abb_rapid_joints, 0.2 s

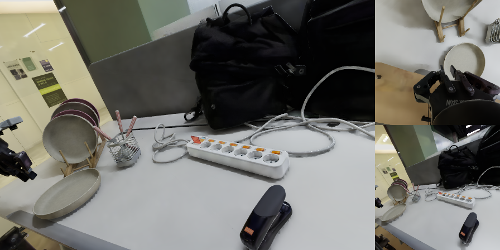R joints 25 34 31 -123 -59 148 -96, 322 469 110, 23 -1 -97, 33 -94 9, 29. Camera 104 -325 356, 78 49 -38, 41 -87 -29
MoveAbsJ [24.9,34.3,31.5,-123.0,-59.2,148.1,-96.3], vmax, fine, tool0;
g_MoveTo 28.8;

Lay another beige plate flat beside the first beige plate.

MoveAbsJ [28.9,29.0,26.0,-125.8,-71.2,154.1,-78.0], vmax, fine, tool0;
g_MoveTo 28.6;
